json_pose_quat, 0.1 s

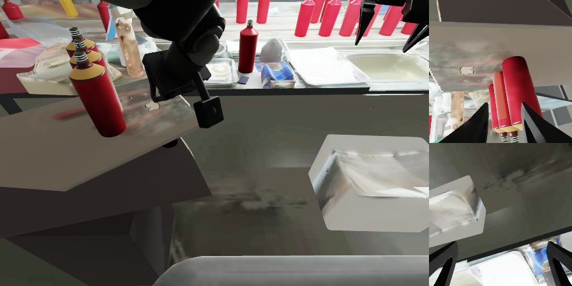R 534 -292 300, 9 0 -100, 37 93 3, 89. L 426 165 244, 33 53 -78, -73 67 14, 31. Base. Camera 66 63 467, 71 0 -70, 0 -100 -1
{"right": {"position": [0.534, -0.292, 0.300], "rotation": [0.043, 0.187, 0.981, 0.009], "gripper": 0.089}, "left": {"position": [0.426, 0.165, 0.244], "rotation": [0.270, -0.359, 0.873, 0.193], "gripper": 0.031}, "base": [0.000, 0.000, 0.000]}

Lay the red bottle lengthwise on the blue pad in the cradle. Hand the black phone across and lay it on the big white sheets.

{"left": {"position": [0.432, 0.169, 0.248], "rotation": [0.282, -0.347, 0.872, 0.202]}}
